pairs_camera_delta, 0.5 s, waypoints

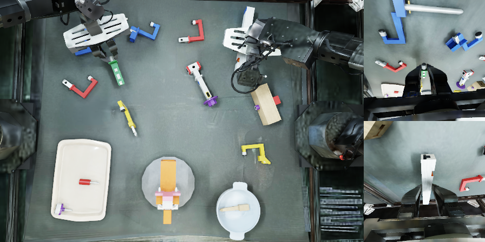R 183 -223 691, 1 -18 98, -99 -17 -2, 24. L -197 -176 653, 3 25 97, 93 -35 7, 13. Camera 699, 5 -7 -100

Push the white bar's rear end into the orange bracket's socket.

R: position x=+9 y=+49 z=-79 rotation rx=+5.1 ry=+0.8 rz=+16.1 grip=-24 | L: position x=+0 y=+0 z=+0 grip=-13
